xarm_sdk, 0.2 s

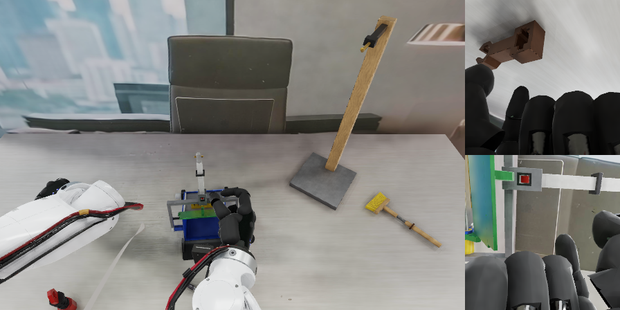R 453 4 188, 79 54 29, -59 55 59, 24, tips -17 -131 192, -8 -161 191, -19 -117 104, -8 -115 99, 5 -116 88. L 555 409 52, 61 -2 -79, 3 100 0, 25, tips -19 139 199, -13 166 192, -13 122 113, 1 121 103, 13 122 90. Camera 90 -16 695, 69 -1 -73, -2 -100 0
right.set_servo_cartesian([452.6, 4.3, 188.4, 63.7, 49.1, 103.8])
right.set_gripper_position(208)
right.move_thumb(-17.3, -131.4, 191.6)
right.move_index(-8.2, -160.7, 191.5)
right.move_middle(-19.1, -117.4, 104.4)
right.move_ring(-8.4, -115.4, 98.6)
right.move_little(4.8, -116.2, 87.9)
left.set_servo_cartesian([555.0, 409.4, 52.0, 179.8, 37.4, 178.1])
left.set_gripper_position(234)
left.move_thumb(-18.5, 138.5, 199.1)
left.move_index(-12.8, 166.1, 191.9)
left.move_middle(-13.0, 121.9, 113.4)
left.move_ring(1.2, 121.1, 102.7)
left.move_little(13.2, 122.0, 90.4)

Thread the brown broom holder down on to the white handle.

right.set_servo_cartesian([452.5, 4.5, 188.6, 63.7, 49.1, 103.9])
right.set_gripper_position(230)
right.move_thumb(-16.5, -131.7, 191.3)
right.move_index(-7.8, -159.9, 191.0)
right.move_ring(-8.5, -115.4, 98.5)
left.set_servo_cartesian([556.1, 410.0, 52.1, 179.6, 37.1, 178.0])
left.set_gripper_position(259)
left.move_thumb(-18.4, 138.5, 199.1)
